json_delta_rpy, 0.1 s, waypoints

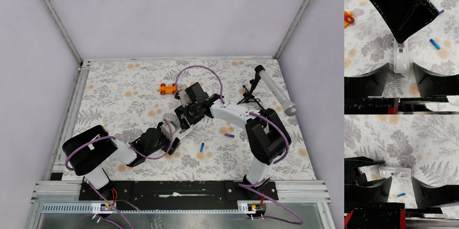R 294 -46 61, 25 46 -85, 66 -72 -19, 60. L 236 16 22, 60 -68 -42, -75 -66 -1, 71. Camera -179 -5 954, 50 3 -86, 0 -100 -3

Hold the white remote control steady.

{"right": {"position": {"x": 3.1, "y": 3.2, "z": 11.5}, "rotation": {"roll": 2.1, "pitch": -2.1, "yaw": 1.5}, "grip": 0.70}, "left": {"position": {"x": -1.4, "y": 1.0, "z": -2.7}, "rotation": {"roll": 0.2, "pitch": 1.2, "yaw": 0.7}}}
